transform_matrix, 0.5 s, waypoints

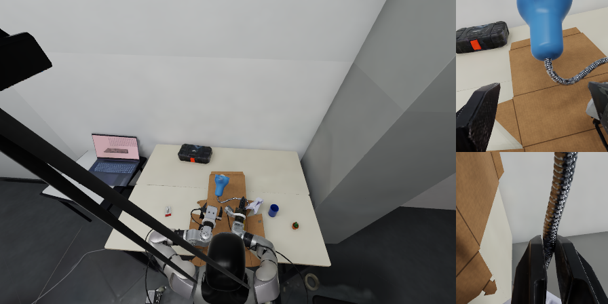R 417 -76 126, 98 -16 10, -12 -10 99, 10. L 329 81 196, 96 -11 -25, -15 -98 -15, 73. Camera -79 -15 1034, 69 4 -72, 5 -100 0
right matrix: 0.151 -0.117 0.982 0.417 0.982 -0.095 -0.163 -0.076 0.113 0.989 0.100 0.126; gripper: 0.010
left matrix: 0.223 -0.147 0.964 0.329 -0.184 -0.977 -0.107 0.081 0.957 -0.154 -0.245 0.196; gripper: 0.073

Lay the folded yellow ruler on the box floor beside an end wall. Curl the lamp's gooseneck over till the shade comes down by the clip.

right matrix: 0.151 -0.116 0.982 0.417 0.982 -0.095 -0.163 -0.076 0.113 0.989 0.100 0.126; gripper: 0.000
left matrix: 0.269 -0.029 0.963 0.401 -0.280 -0.959 0.049 0.057 0.922 -0.283 -0.266 0.197; gripper: 0.074
